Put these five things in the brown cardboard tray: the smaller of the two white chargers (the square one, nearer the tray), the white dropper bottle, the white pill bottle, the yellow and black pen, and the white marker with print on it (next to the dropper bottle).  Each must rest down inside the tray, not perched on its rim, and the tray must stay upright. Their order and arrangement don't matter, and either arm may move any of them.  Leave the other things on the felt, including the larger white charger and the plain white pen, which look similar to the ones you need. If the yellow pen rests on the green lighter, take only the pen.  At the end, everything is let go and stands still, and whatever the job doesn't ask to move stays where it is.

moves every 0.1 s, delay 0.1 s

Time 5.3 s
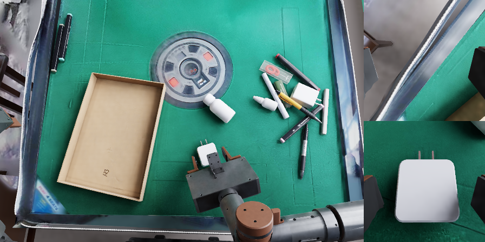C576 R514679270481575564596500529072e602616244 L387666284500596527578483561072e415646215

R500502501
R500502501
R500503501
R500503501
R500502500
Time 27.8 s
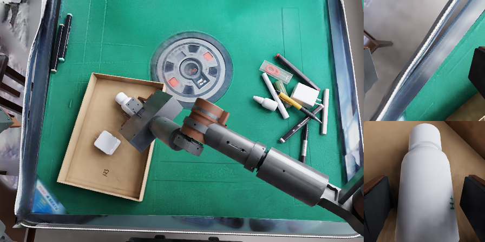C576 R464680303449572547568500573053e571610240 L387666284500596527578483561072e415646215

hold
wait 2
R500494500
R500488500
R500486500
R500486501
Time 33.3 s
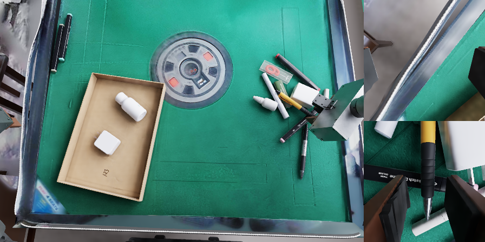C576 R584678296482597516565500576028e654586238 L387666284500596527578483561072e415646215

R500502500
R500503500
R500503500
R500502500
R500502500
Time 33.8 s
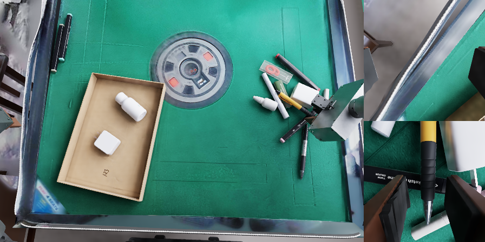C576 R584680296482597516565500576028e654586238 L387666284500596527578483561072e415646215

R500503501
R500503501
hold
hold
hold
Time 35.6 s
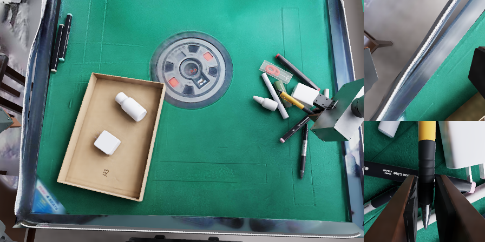C576 R584676295483597515565499576012e654584238 L387666284500596527578483561072e415646215

R500491501
R500497500
hold
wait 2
R495500501e497501502
R482500502500498501490e488503507
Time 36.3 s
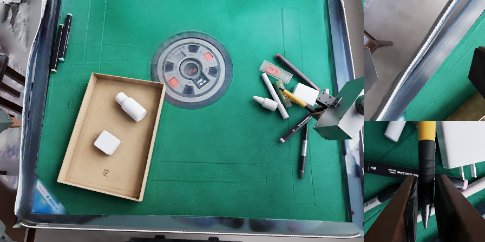C576 R584673296483597515565499576012e653583239 L387666284500596527578483561072e415646215

R465500502500496501490e477504513
R448501501500495501490e464506519
R432500499500493502490e452507522
R419498494500491502490e442507522
R409496488500490502490e433506520
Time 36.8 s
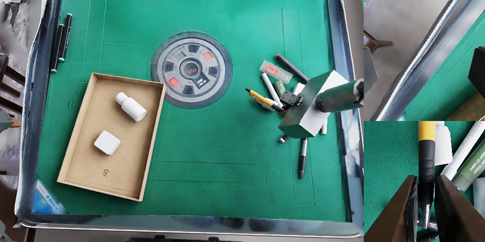C576 R559673297479597513558501582012e637585247 L387666284500596527578483561072e415646215

R403494481500489502490e426505516
R400492472501489501490e421503510
R399491463501489501490e419501503
R401489456501489501490e419499496
R408488451501489501490e423497489
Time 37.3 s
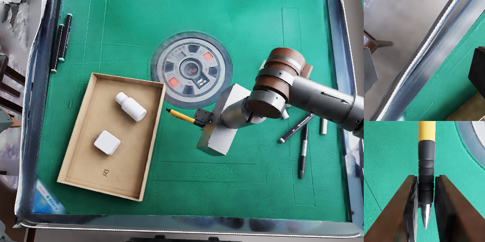C576 R508670285475596510542501591012e599587254 L387666284500596527578483561072e415646215

R416487447500489501490e429495484
R427487447500491501490e437494481
R438488449501492501490e446494479
R452490456501493501490e457495481
R466492466501495500490e469496484
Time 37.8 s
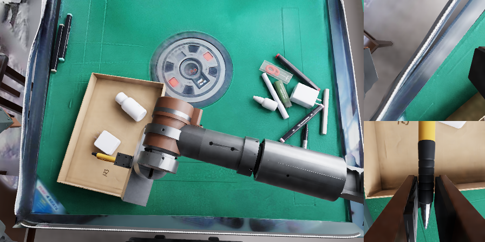C576 R468664261472596507526501597012e566585247 L387666284500596527578483561072e415646215

R481495480e482498490
R493499492e494499496
hold
hold
hold
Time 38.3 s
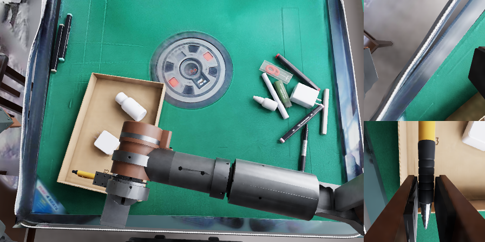C576 R461662254472596507522500597012e558584243 L387666284500596527578483561072e415646215

hold
R500505501
R500512500
R500515500
R500515499
R500514499
R500514499
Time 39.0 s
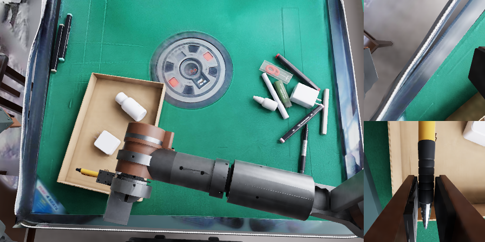C576 R461667255472596507524500597012e558587243 L387666284500596527578483561072e415646215

R500514500e501515496
R500512499e501514497
R500511498
R500510499
R500509499
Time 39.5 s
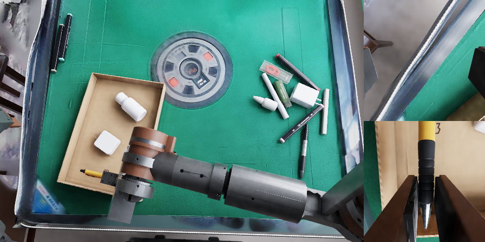C576 R461674255472596507524500597012e558592241 L387666284500596527578483561072e415646215

R500508499
R500508500
R500507500
R500506500e501511497
R500506500e501511497
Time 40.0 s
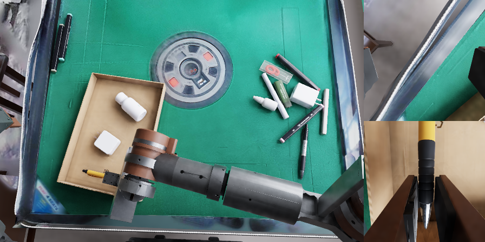C576 R461678255472596507523499597012e557595240 L387666284500596527578483561072e415646215

R499506498
R500505499
R500504499
R500504500
R500504500
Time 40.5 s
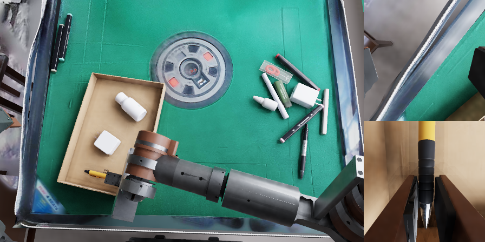C576 R461680255472596507524500597012e557598239 L387666284500596527578483561072e415646215

R500503500
R500502500
R500503500e502508498
R500503499e502509497
R500503498
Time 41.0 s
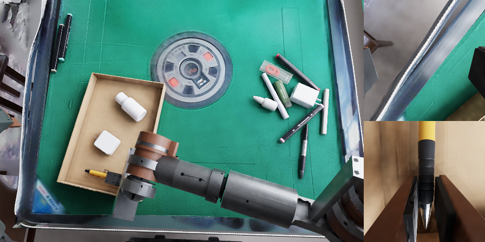C576 R461682255472596508523499597012e557600238 L387666284500596527578483561072e415646215

R500502500
R500502500
R500502500
R500503500
R500503500
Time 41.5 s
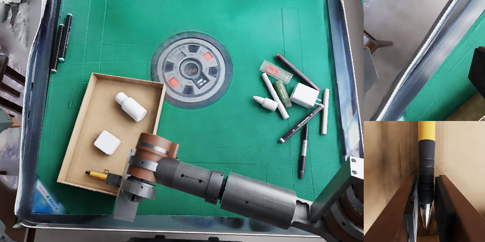C576 R461683254472596507523500597012e557601237 L387666284500596527578483561072e415646215

R500503499
hold
Re501506498
Re501506498
hold
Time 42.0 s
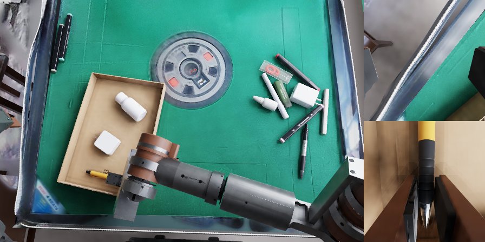C576 R461684255472596508523499597012e557602237 L387666284500596527578483561072e415646215

hold
hold
R500500501500499500514
R500500500500499500512
hold
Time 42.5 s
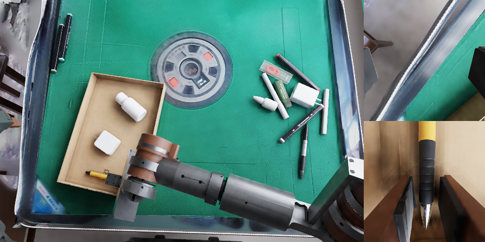C576 R461684254472596507522499598022e557603237 L387666284500596527578483561072e415646215

hold
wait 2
R500494501
R500488500
R500485500
R500485501
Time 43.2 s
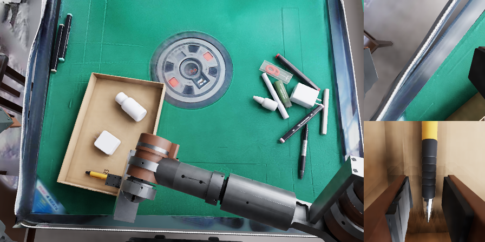C576 R461682254472596507522499598024e557602237 L387666284500596527578483561072e415646215

R499485501
R499489501
R500489500
R500487500
R500485501
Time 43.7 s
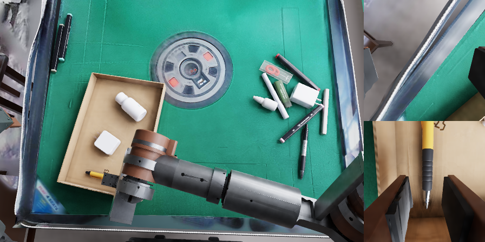C576 R461675254472596507522499598024e558599239 L387666284500596527578483561072e415646215

R500485500
R499486500e501498502
R499489501e501500500
R500495500
hold
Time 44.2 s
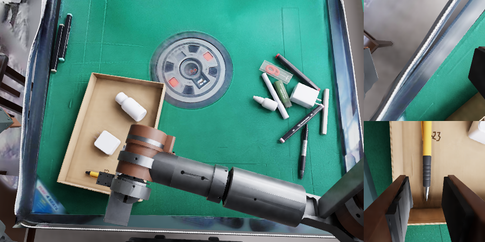C576 R461668254472596507522500598024e558597240 L387666284500596527578483561072e415646215

hold
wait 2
R504501505500502500500e504501502
R516503519500506500500e515501509
R534506536501510500500e531501517
R552508550501515500500e547500523
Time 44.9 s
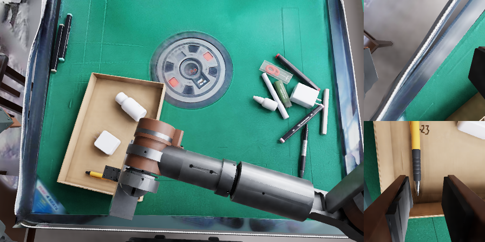C576 R466669259472596508528500596024e564597242 L387666284500596527578483561072e415646215

R568509558501519500500e559499525
R583509561501522499500e570497523
R594509558501524499500e578494519
R602507551501525500500e583490513
R606505542501525500500e585488505
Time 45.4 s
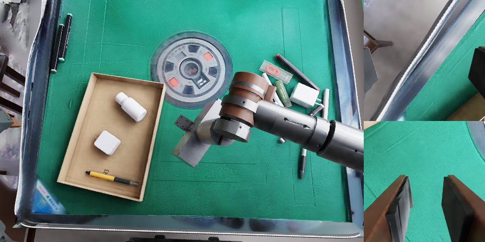C576 R507673286478596520563498578024e597595251 L387666284500596527578483561072e415646215

R604503532500524500500e581486498
R598501520499522500500e574485491
R587499511499520500500e565485487
R572499505499517500500e553487485
R553499501500512500500e539490487
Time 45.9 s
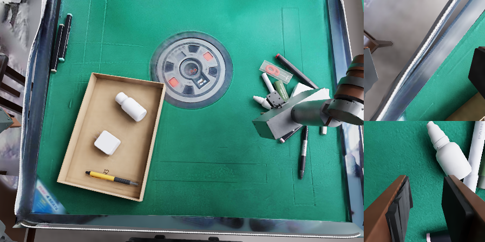C576 R557674296487596526589499546024e634589248 L387666284500596527578483561072e415646215

R531499499500507500500e523493491
R512499499e509497496
R502499500
hold
hold
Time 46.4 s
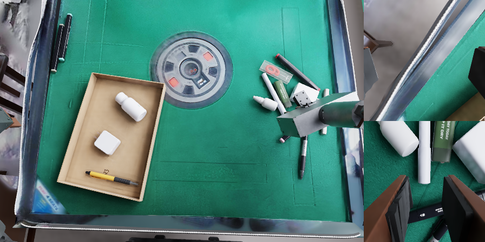C576 R568674296490596527592499538024e644586244 L387666284500596527578483561072e415646215

hold
R500505501500500500507
R500509501500500500507
R499510500
R499509500
R499508501
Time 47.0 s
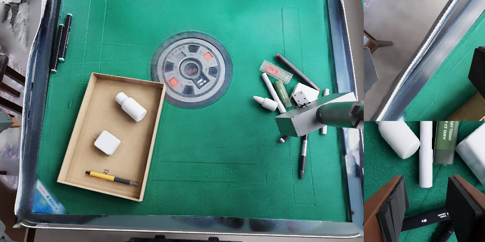C576 R568676297489596527593500538030e643587245 L387666284500596527578483561072e415646215

R500507501
R499506500
R499505500
R500505500
R500505501
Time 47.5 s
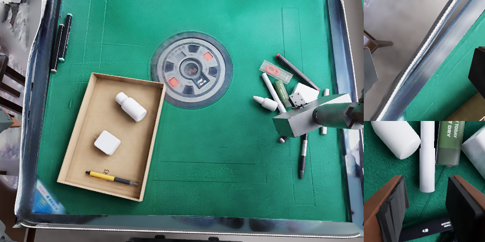C576 R567679297489596527593500538030e642589245 L387666284500596527578483561072e415646215

R500505501
R500504500
R500504500
R500503500
R500503500
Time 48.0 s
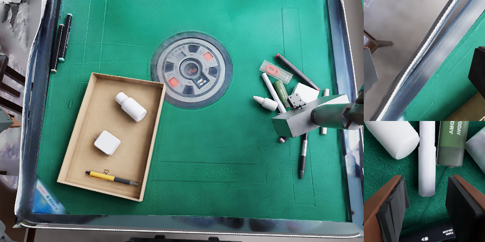C576 R567681297489596527593500537030e642590245 L387666284500596527578483561072e415646215

R500503501
R500503500
R500502500
R500502501
R500503501
